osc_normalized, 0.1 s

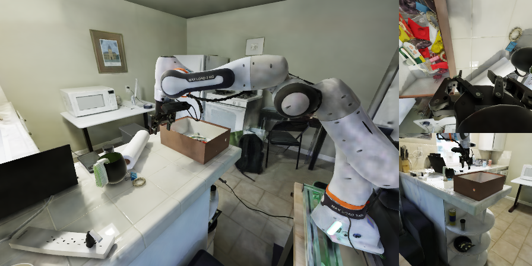R 785 149 145, 18 2 -98, 20 98 5, 75. Camera 262 676 471, 45 -79 -42, -86 -51 2

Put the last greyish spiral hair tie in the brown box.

[-0.027, 0.083, -0.025, -0.002, 0.016, 0.016, -0.72]
